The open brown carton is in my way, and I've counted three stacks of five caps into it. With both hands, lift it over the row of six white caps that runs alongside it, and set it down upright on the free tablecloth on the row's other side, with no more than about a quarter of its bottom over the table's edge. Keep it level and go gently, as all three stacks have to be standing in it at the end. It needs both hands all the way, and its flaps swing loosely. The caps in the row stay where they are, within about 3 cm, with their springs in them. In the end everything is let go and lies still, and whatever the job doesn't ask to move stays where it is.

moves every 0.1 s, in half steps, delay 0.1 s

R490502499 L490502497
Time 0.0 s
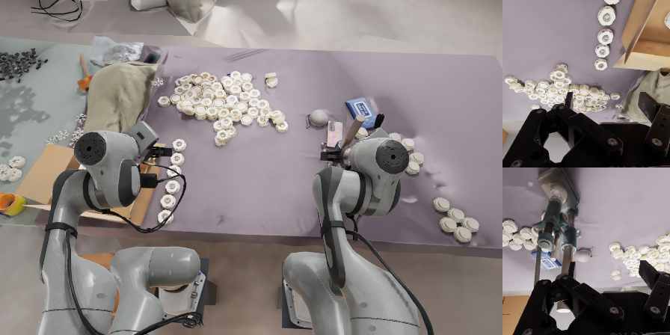C563 R574691360501587549400498505088e554649210 L420691364501587549400500502087e430650213

R479502500498500501500 L483502495
R450508499495500503500 L458506485
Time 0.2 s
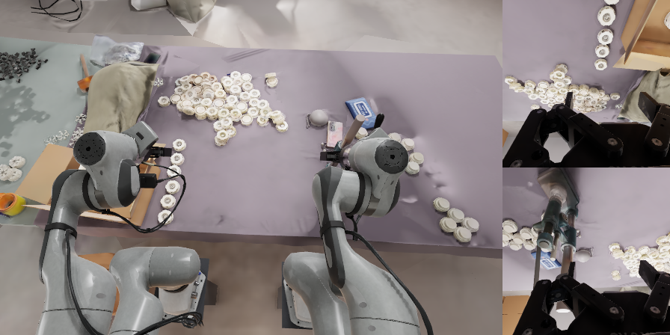C563 R573691360501587548400498505088e554649210 L419691364502587549400501502087e430650213

R431510500494500505500 L444510479498502499500
R404514500492500506500 L420514476497502497500
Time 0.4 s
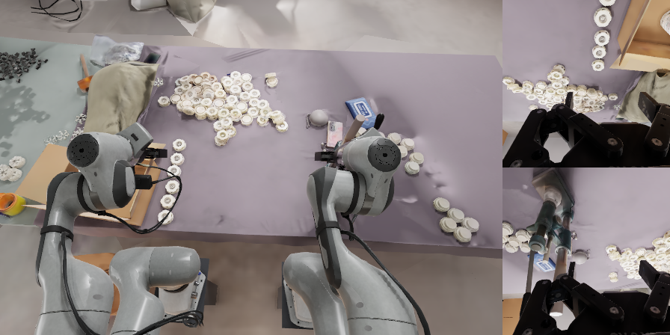C563 R567692360500588547400497504088e554648210 L415692362502587549400501502087e431651213

R391516500489500507500 L409516476497502497500
R379516501487500509500 L398516479496504499500
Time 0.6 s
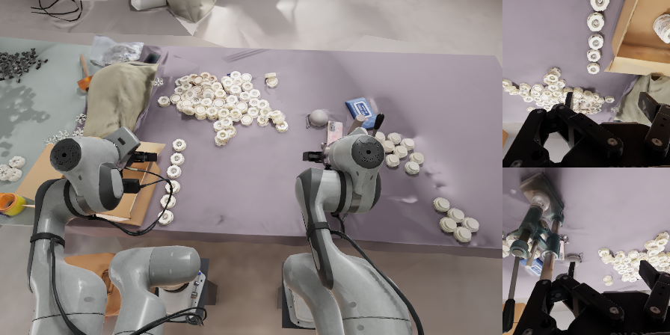C563 R557694360497590544400495504088e556648211 L406694360503588548400502503087e431651212

R378516503489500509500 L396518483
R376516502489500509500 L395520489496502499500
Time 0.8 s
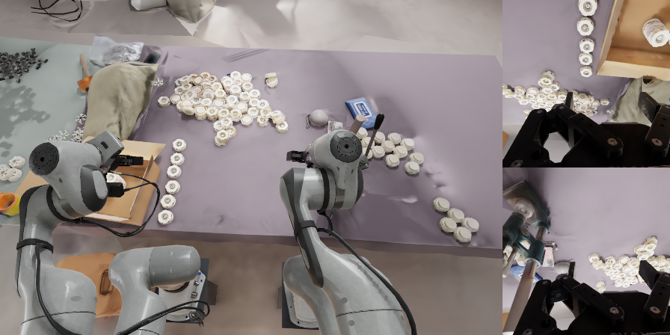C563 R544695360495591540400492504088e557645214 L395695357504588547400502504087e431650213

R377518500489502507500 L394522491495502496500
R376516502489502507500 L392522496495504496500
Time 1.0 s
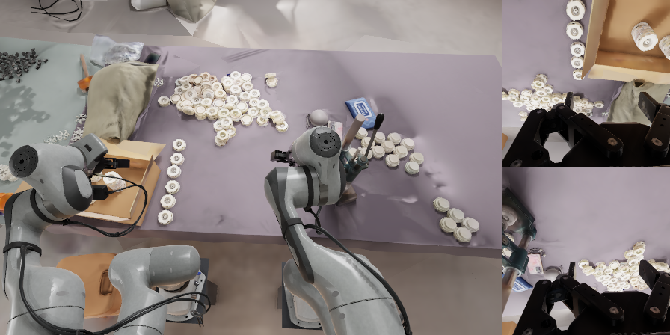C563 R531697360492593536401489505088e558642217 L384698356505589546400503504087e429647216

R377518504489500509500 L391522500
R377518504489500509500 L394522505496502499500
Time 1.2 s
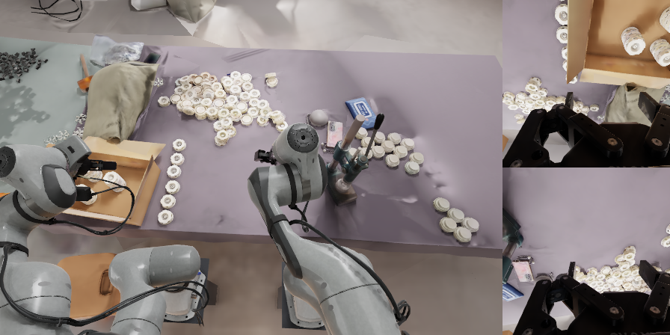C563 R518699360489594533401487506088e558638222 L373700355506590544400505505087e426643220

R376518502487500509500 L395524508496502499500
R376518502489500507500 L393524514497504497500
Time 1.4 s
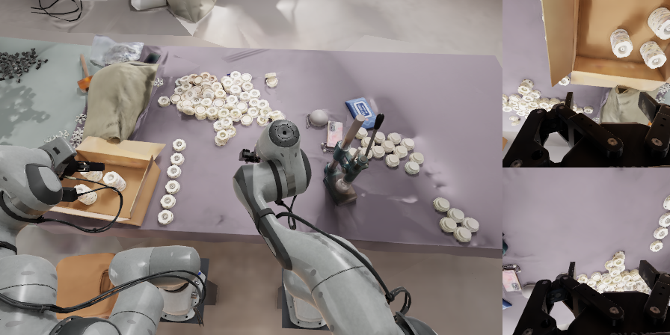C563 R505701360486595529402484506088e557634229 L362703355507590543400505506087e421639226

R376518502489500509500 L393526515
R378520503489500509500 L392528517497504497500
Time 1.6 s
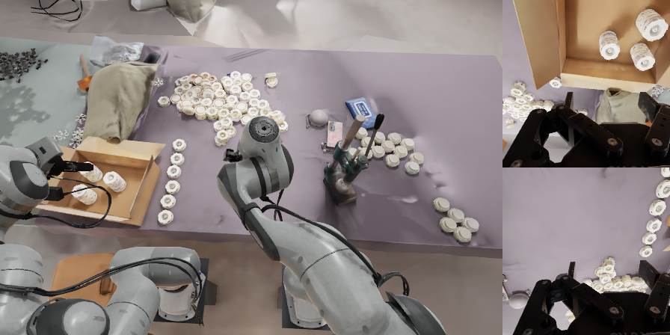C563 R492703359483595525402481507088e555630236 L351706356508590542400506507087e416636232

R376518502487500509500 L392528519497504497500
R377520504489500507500 L392530526495504496500
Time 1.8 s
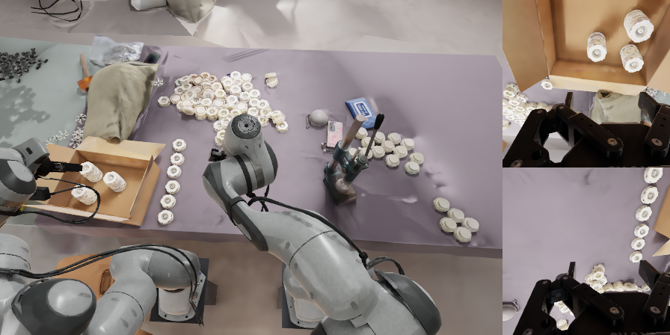C563 R479706359480596520403478507088e552627244 L339709358509591541400506507087e410633240

R375520504489500507500 L391532527497504497500
R377524504489500507500 L393532530497504497500
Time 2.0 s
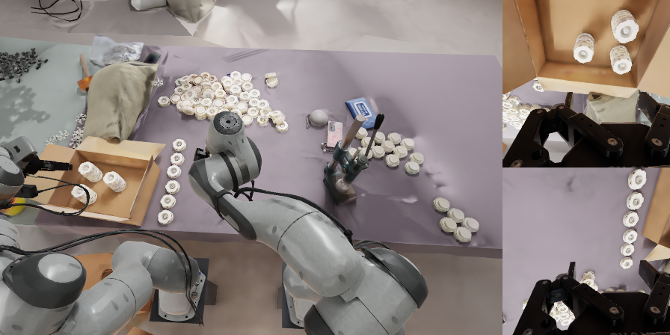C563 R469707359478596517403476508088e550625250 L331711359510591540401507508087e406631247

R379522505489500507500 L395534531
R431512506494502505500 L435522520
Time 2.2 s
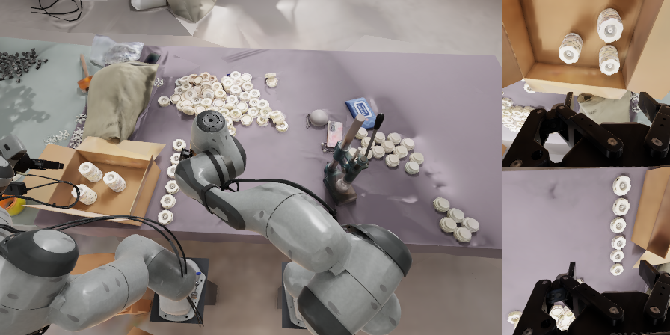C563 R453710359474596512404473509088e546623262 L317715363511592538401508509087e398631258

R430514504493502504500 L435526520497502497500
R408518501492500506500 L412532521495502496500
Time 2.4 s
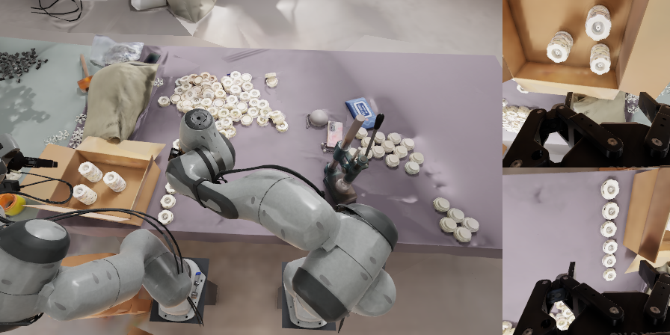C563 R445712360473596510405472510088e544623270 L310718365512592538401509510087e390634263

R368532502487498509500 L389546541495504494500
R377536513489500509500 L391550542495502494500
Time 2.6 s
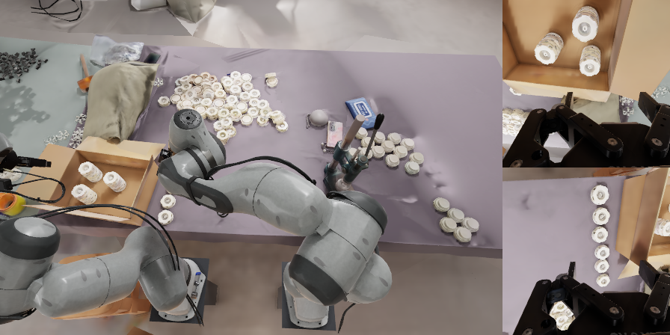C563 R433714358470595506405470511088e542624279 L301722368513592537401510511087e381640266

R384534509489502507500 L396544533494502498500
R383532500490502505500 L405542536494502498500
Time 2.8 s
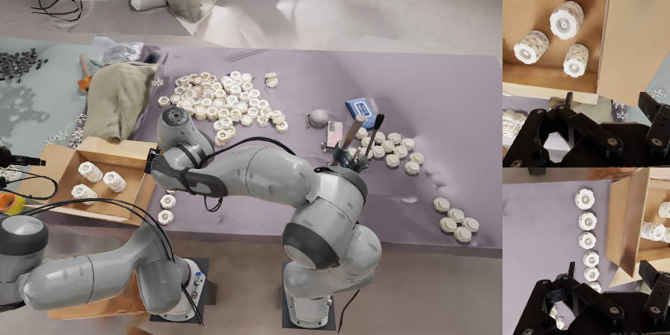C563 R424718360468595503406467512088e539626290 L292727372515592536401512511087e372649269

R399538503490500505500 L423552539
R414540509492500506500 L432556531497502497500
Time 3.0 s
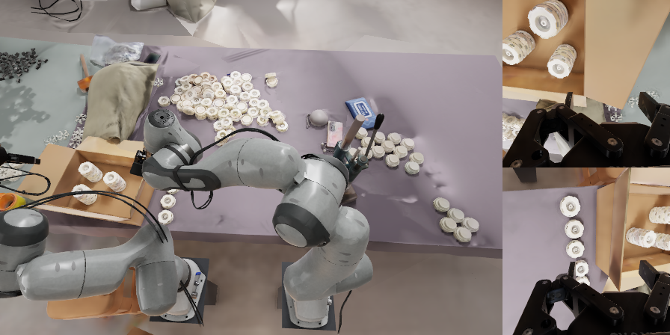C563 R412721359465594499407466513088e534631301 L283731375516593534401512512087e365658276

R439538507494500505500 L457544518
R453534502497500503500 L473536513
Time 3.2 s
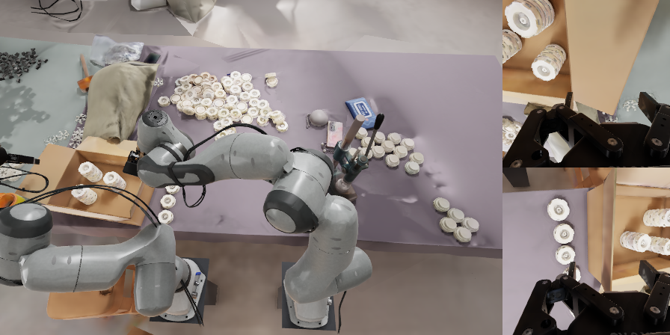C563 R401727360463593495408464515088e529638310 L275739379517593533402514512087e359668284

R477524506 L492526506
R490516505 L498518499498502499500
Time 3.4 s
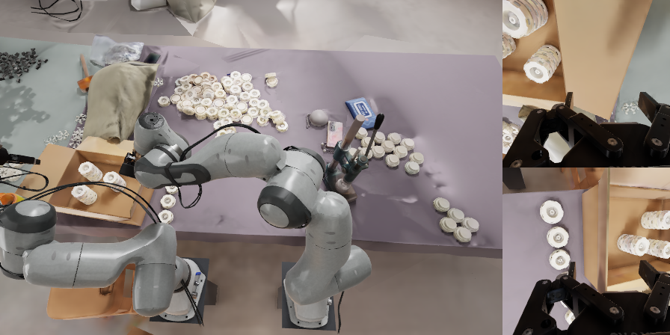C563 R397730360462592494408463515088e526641313 L273743380517593533402514513087e358672287

R498506501 L500506500
hold
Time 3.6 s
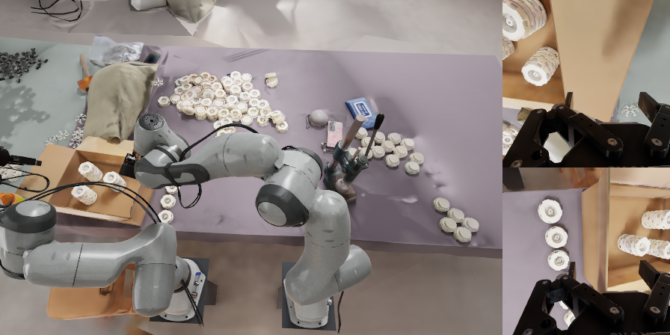C563 R397731360462592494408463515088e525641314 L273745380518593532402514513087e357673287

hold
hold
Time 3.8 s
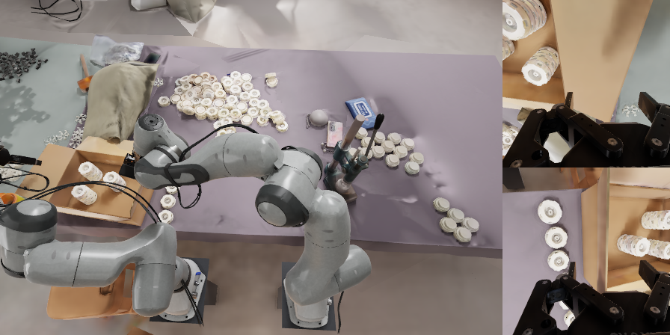C563 R397731360462592494408463515088e525641314 L273744381518593532402514513087e357673288

hold
hold
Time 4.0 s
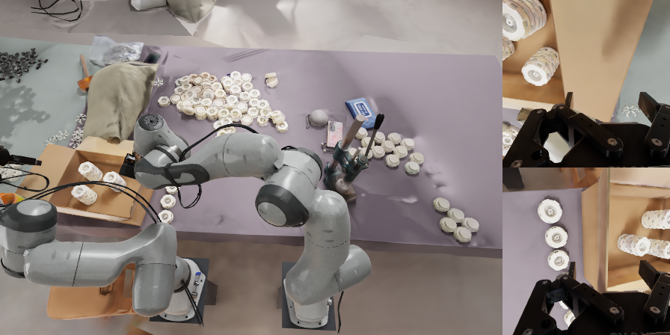C563 R397731360462592495408463515088e525642314 L273744380518593532402514513087e357673288

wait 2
R498500499 L501514498
R495498496 L501528496
R493502496 L506546495
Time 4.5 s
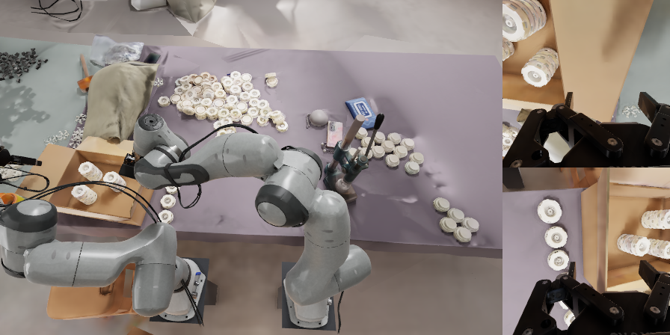C563 R396731360462592495408463515088e525642313 L273746380518593531402515513087e357674287

R493506496 L506554495
R494514500 L507548496
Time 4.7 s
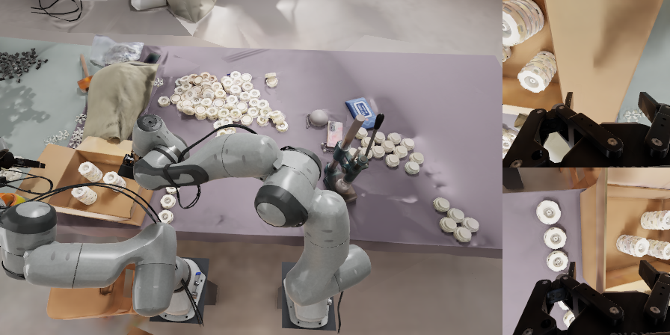C563 R396732359462592495408463515088e524642314 L274751380518593531402515513087e356675286

R493518502 L507540498
R493520502 L511522497
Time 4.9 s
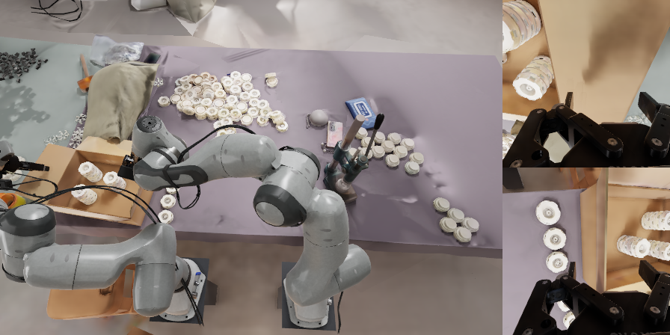C563 R395733359462592495408463515088e524643314 L274756380518593532402515514087e356676285

R494520500 L515510498
R493520502 L518486495
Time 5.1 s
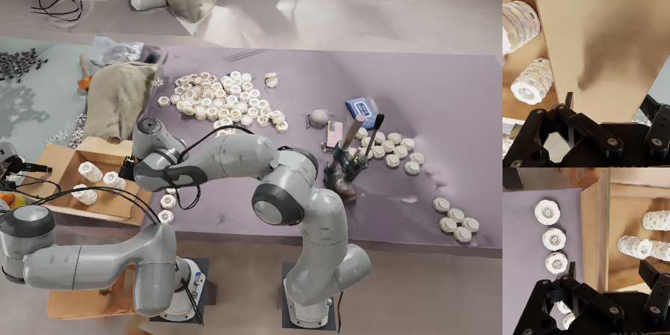C563 R394736359462592495408463515088e523644315 L275759380518593532402515514087e356676284

R493522502 L523468494
R493522502 L525454493
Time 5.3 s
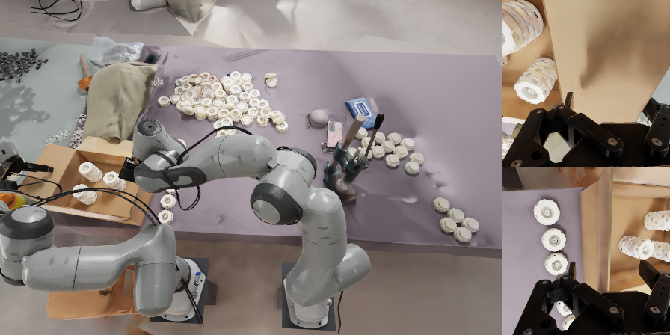C563 R394738360462592495408463515088e522645316 L277757379518593532402514514087e356674283

R493522502 L529454494
R493518502 L535460494
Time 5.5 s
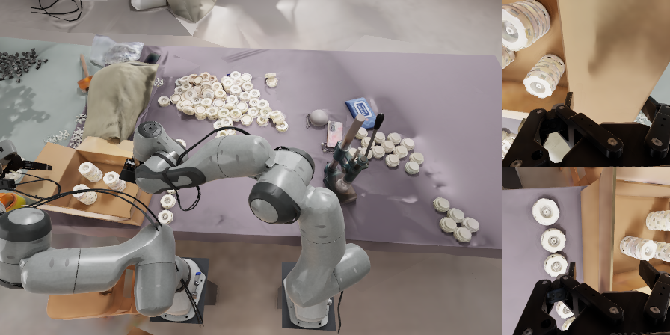C563 R393740360462592495408463515088e521646316 L279753379517593532402514514087e357671281

R493518502 L542464492
R494514500 L547468491
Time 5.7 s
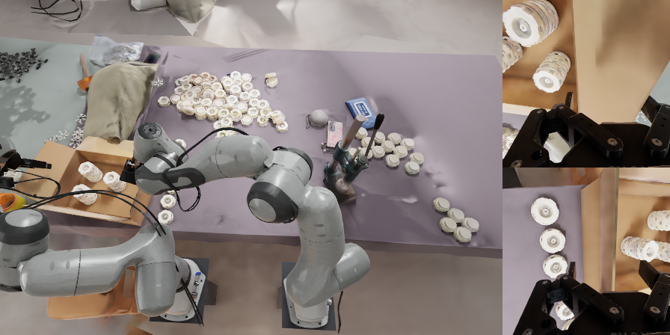C563 R392742360462592495408463515088e520647317 L281748379518593532402514514087e359668279

R496512501 L549472490
R498508501 L540480493
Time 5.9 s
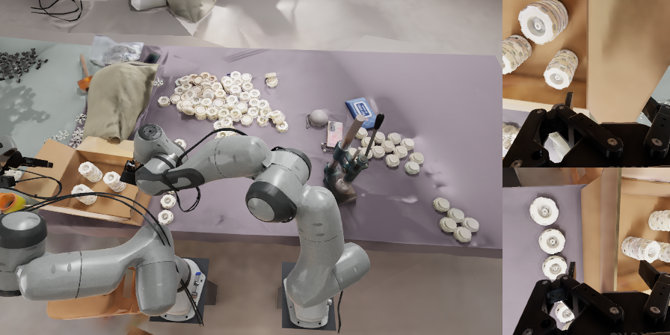C563 R392744360462592495408463515088e520648317 L287744378518593532402514514087e362663276

R498504501 L531486495
R499502502 L516496496
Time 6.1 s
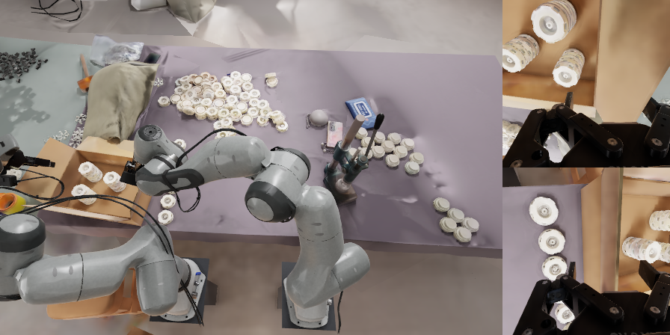C563 R391745360462592495408463515088e519648318 L290741377518593531402514514087e363660274

L507500498
hold
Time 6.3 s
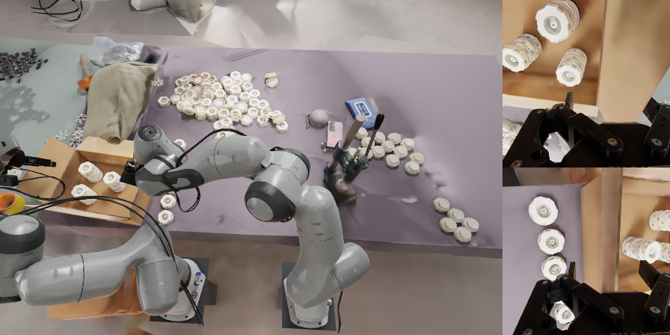C563 R391745360462592495408463515088e519648318 L292741377518593532402514514087e364659273

hold
hold
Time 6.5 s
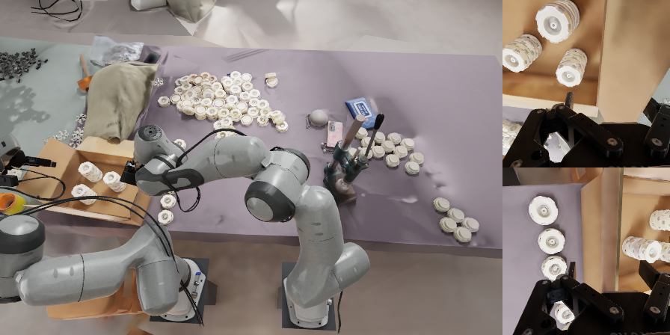C563 R391745360462592495408463515088e519648318 L292741377518593532402514514087e364659273

hold
hold
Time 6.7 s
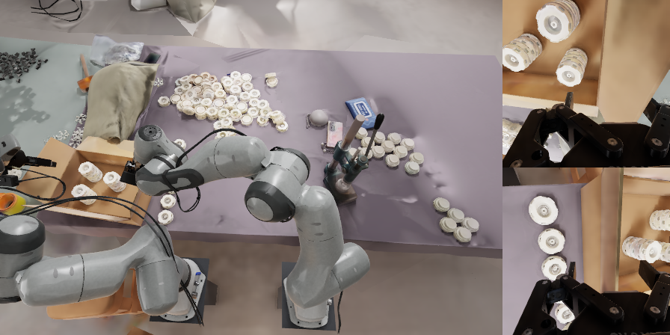C563 R391745360462592495408463515088e519648318 L292741377518593532402514513087e364659273

hold
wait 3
R498500499498500501460 L500502500500500500460
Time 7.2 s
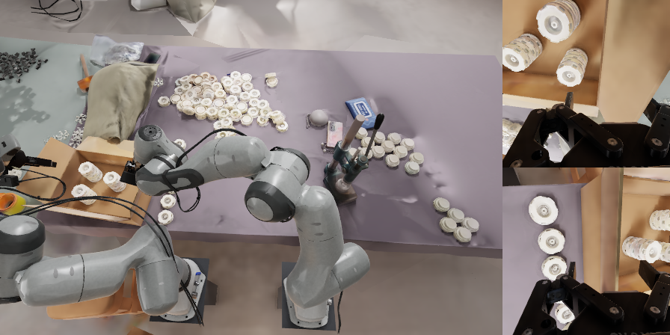C563 R391745360462592495408463515088e519648318 L292741377518593532402514513087e364658273

R498500499498500501460 L500502500500500500460
R498502499500500500460 L500502500500500500460
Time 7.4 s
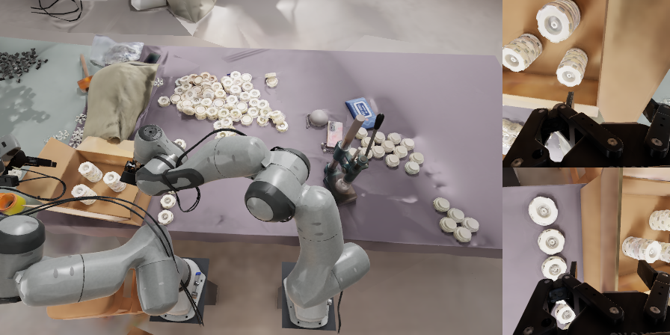C563 R391745360461592494409463515079e519648318 L292741377518593532402514513080e364658273

R498502499500500500460 L501502502500500500460
R498504499500500500460 L501504502500500500460
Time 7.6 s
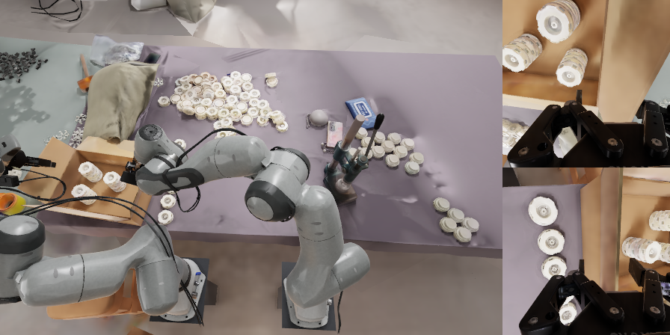C563 R391745360461592494408463515060e519649318 L292741377518593532402514513060e364658273

R499504502500502500460 L499504502500500500460
R499502502500500500460 L499502502500500500460
